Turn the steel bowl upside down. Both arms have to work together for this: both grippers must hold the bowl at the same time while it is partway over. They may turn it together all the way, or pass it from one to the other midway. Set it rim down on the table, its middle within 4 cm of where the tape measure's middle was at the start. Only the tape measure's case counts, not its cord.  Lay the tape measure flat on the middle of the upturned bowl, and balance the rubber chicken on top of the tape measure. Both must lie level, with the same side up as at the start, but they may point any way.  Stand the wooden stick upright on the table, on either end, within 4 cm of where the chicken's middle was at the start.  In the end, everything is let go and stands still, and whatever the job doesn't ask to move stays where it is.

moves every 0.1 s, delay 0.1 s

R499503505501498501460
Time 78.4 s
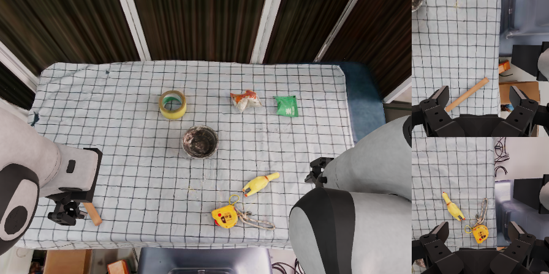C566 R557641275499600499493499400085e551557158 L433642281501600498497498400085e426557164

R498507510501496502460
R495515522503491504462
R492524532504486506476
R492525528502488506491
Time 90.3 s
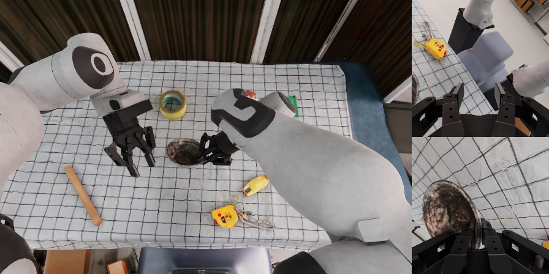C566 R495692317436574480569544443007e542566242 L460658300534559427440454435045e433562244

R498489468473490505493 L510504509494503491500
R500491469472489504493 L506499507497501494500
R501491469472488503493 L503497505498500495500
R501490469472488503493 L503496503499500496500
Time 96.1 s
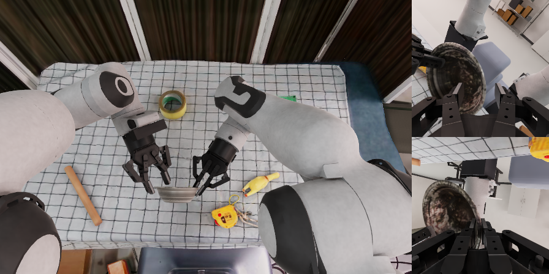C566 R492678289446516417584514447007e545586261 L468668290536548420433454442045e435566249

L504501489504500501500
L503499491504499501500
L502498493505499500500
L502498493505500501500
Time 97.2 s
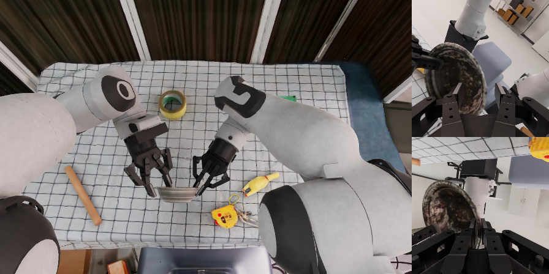C566 R492678289446516417584514447007e545586261 L469669289537548421433455441045e435565248

L501498494503500501500
L500498494
L499499496
L498501499
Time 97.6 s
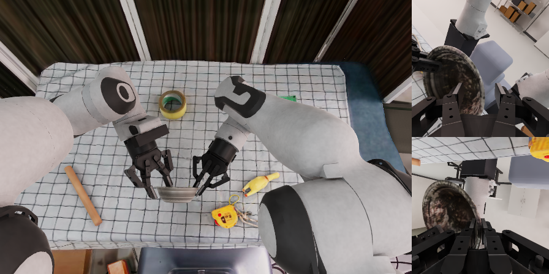C566 R492678289446516417584514447007e545586261 L469668287537550422433456440045e435563245

L498502500
L498502501
L498502501
L498502501
L498502501
L498502501
L498501501
hold
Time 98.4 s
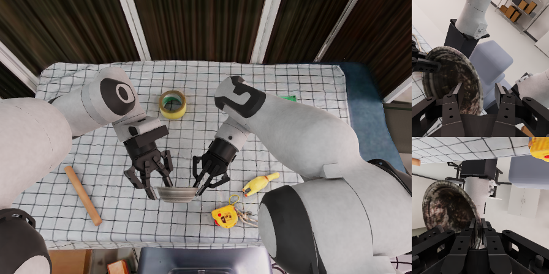C566 R492678289446516417584514447007e545586261 L469668287537551422433456440045e435563245

hold
hold
hold
L500501500500500500460
L500501501500500500460
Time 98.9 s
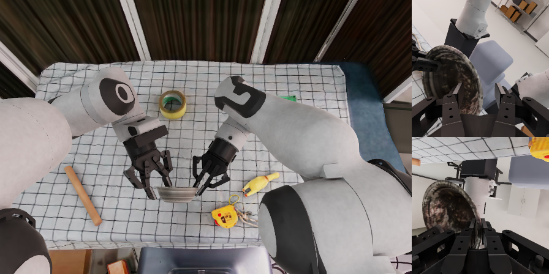C566 R492678289446516417584514447007e545586261 L469669287537551422433456440044e435563245

L500501501500500500460
L500501501500500500472
L500501501500500500488
L500500500500501500493
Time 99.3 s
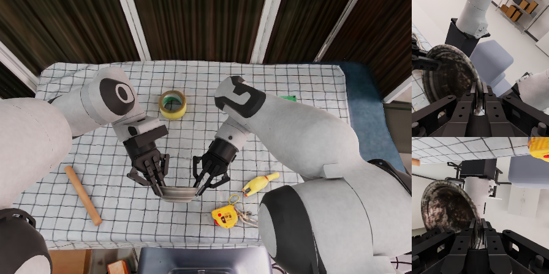C566 R492678289446516417584513447007e545586261 L469669287537551422434456440007e435563245

L500500499500501499493
L500500499500501499493
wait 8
R499500500501500501540
R499500500501500501540
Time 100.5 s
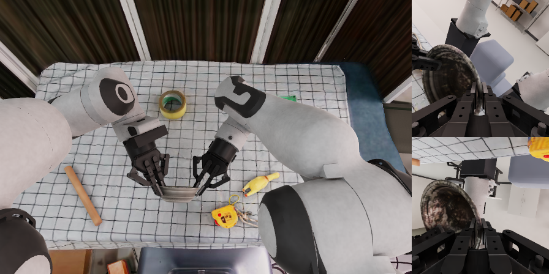C566 R492678289446515417584513447007e545586261 L469669287537551422433456440007e435563245

R499500500501500501540
R500501500500500500540
R500501501500500500540 L500499502499498502494
R501501501500500500540 L499499502499498502494
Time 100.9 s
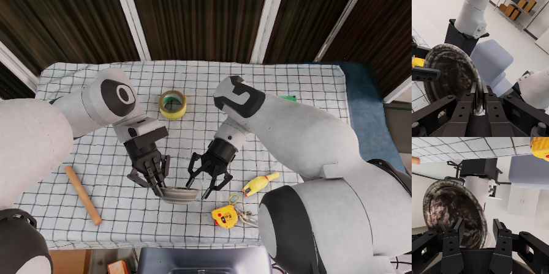C566 R492678289446515417584514448054e545586261 L469669287536551422431458441007e435563245

R501501501500500500531 L499499502499498502494
R501502500500500499520 L499499502499498502494
R501502500500500499508 L499499502499498502494
R501502500 L499499502499498502494
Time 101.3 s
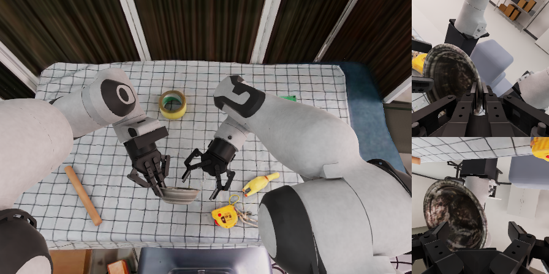C566 R492678289446515417584515448085e545586261 L469669287536551422431458441007e435563245

R501502500 L499499502499498502494
R501502500 L499499502
R501502500 L499499502
R501502500 L499499502
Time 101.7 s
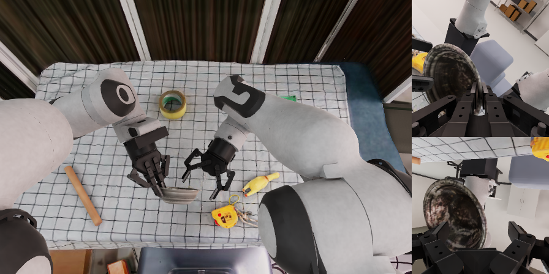C566 R492678289446515417584515448085e545586261 L469669287536551422433456440007e435563245

R501502500 L500498502
L500498502
R502501501 L501498502
R503501503 L501499502
R508499511 L501499501
R512497518
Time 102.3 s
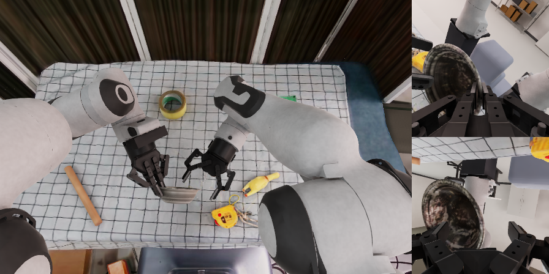C566 R492678289446516417584514448085e545586261 L469669287537551422433456440007e435563245

R518496524501501496500
R522496526502501493500
R522497518505502488500
R519499509507502484500 L501499500499500500494
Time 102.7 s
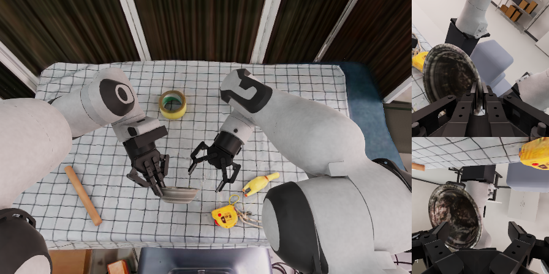C566 R498678296446521419584512447085e547587261 L469669287537551422433456440007e435563245

R515500497510503480500 L500500498497497502494
R511500489512504477500 L499502496495494503494
R509498480514505476500 L498505492491490505494
R508496475515506475500 L497507489488486506494
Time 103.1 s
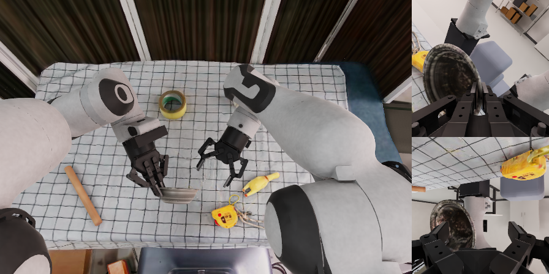C566 R503681299449536422584502445085e546583258 L469668287537550422436453439007e435563245

R509495472515507475500 L497511485485483507494
R511496471516508476500 L496513482483481507494
R512497471516510477500 L497514481481481508494
R513498471516511478500 L497514481480481508494
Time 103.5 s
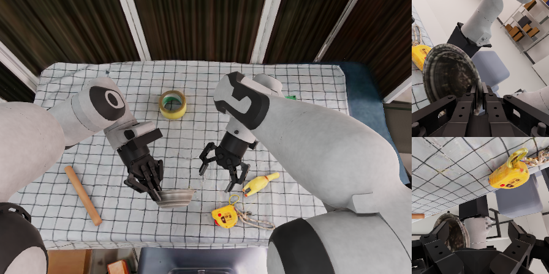C566 R505683295456559432579490440085e544570247 L467670283546543422451439438007e433563246

R514498470516511478500 L498513481479482508494
R514499470516512479500 L499513482479483508494
R513499471517512480500 L499513482479483508494
R512499471517513481500 L499513482478484508494
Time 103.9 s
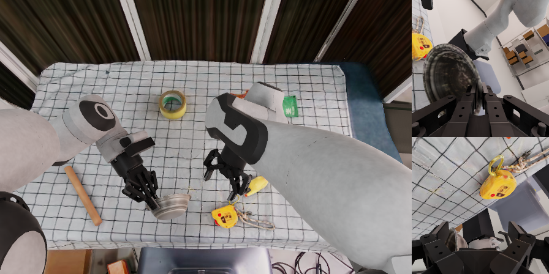C566 R508685291466577446570482430085e544560233 L466672278556532424468423444007e431565248

R513498471518513481500 L499513481477484508494
R513498471518513482500 L499512481477485507494
R512498471519514483500 L499513481476486507494
R511499471519514484500 L500512481476486507494
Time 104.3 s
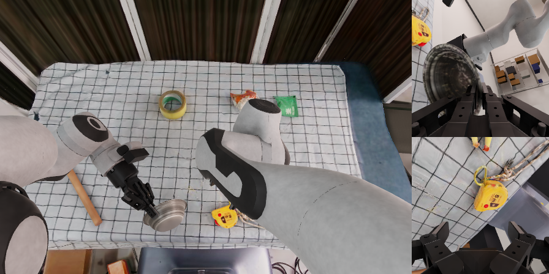C566 R512687286480592467555482419085e546553218 L465675272566519428485409462007e430567251

R510499471518514486500 L500512483477488506494
R509498473517512489500 L501511484479489505494
R509498476515511491500 L501510487482491504494
R507497481510508495500 L501508491487494503494
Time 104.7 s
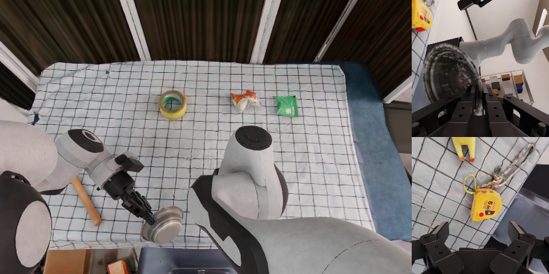C566 R514689282492598484543489411085e548550208 L464677268573509432494402481007e428569254

R507497482509507496500 L501507492489494502494
R507497485510507495500 L501506492488494503494
R507498485510507494500 L501507491488494503494
R507498484510507495500 L501507491489494502494
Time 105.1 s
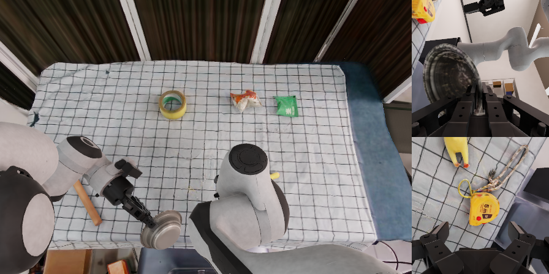C566 R514689280496600491538493408085e549550203 L464678266575505434498401490007e428571255

R507497484509506496500 L501507492490495502494
R508496487506505498500 L501506494492496501494
R508495490504504500500 L501505496495497500494
R508494492503503500500 L502504497497498500494
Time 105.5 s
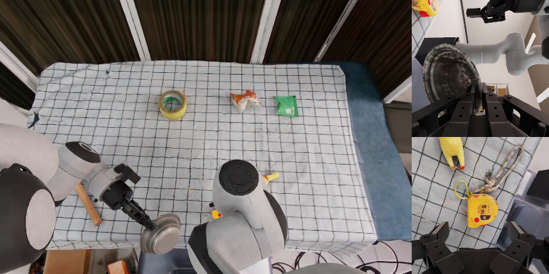C566 R514690278500600497535497406085e549549200 L464679265577502436500400498007e427572257

R507495493503503500500 L502504498
R507496493503502500500 L502504498
R506496492503502500500 L502504498
R506496492502502501500 L502504498
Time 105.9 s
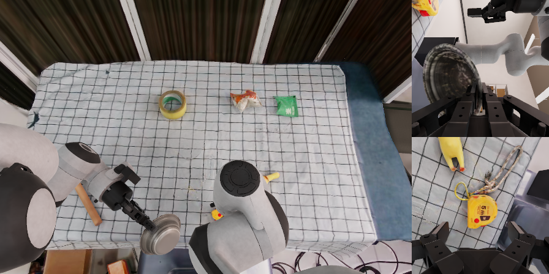C566 R515689278501600498534498406085e550549200 L464679265577501437500400498007e427572257

R506496492502502501500 L502504498
R506496492502502501500 L501504498
R506496492502502501500 L501503498
R506496492502502501500 L500502498
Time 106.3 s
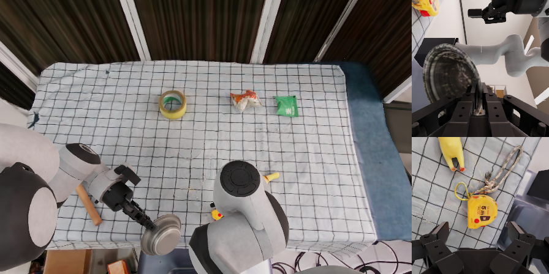C566 R515690278501600498534498406085e550549199 L464680264578500438500400500007e427573257

R505496492502502501500
R505496493
R503496494
R502496496
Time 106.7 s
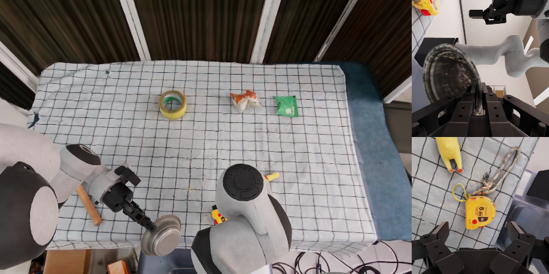C566 R516689277500600499533499406085e550549198 L464680264578500438500400500007e427573258

R501498497
R500498498
R500499498
R500499498
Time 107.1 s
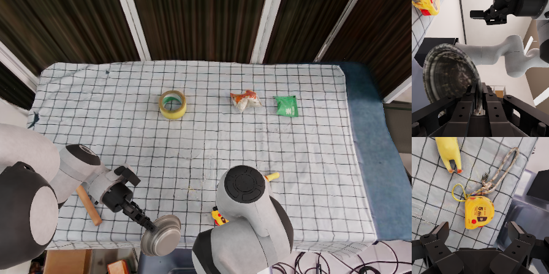C566 R516689276500600499533499406085e551549197 L464680264578500438500400500007e427573258

R500499498
R500499498
R500499498
R500499498
R500499498
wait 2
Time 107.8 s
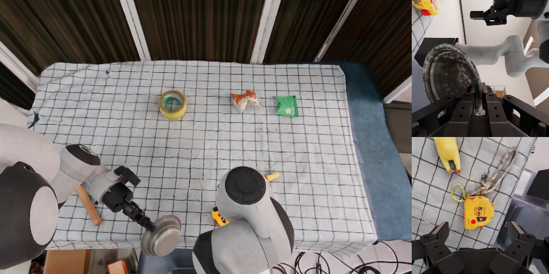C566 R516689276500600500533500405085e551549196 L464680264578500438500400500007e427573258

hold
hold
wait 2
R498511500
R498521500
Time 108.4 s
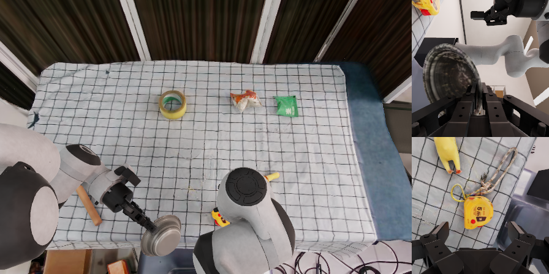C566 R516688276500600500532500405085e551549196 L464680264578500438500400500007e427573258

R497536499
R497546499
R497548500
R497547502497501499500
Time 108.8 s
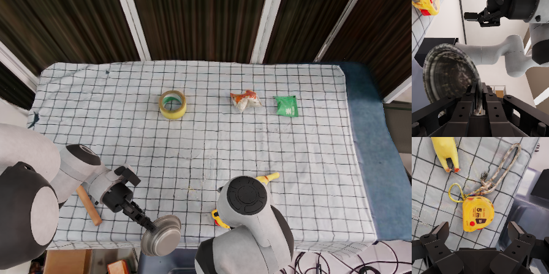C566 R516694275499600502532503405085e550549200 L464680264578500438500400500007e427573258

R497542504497501498500
R497535505
R497529506
R497524507
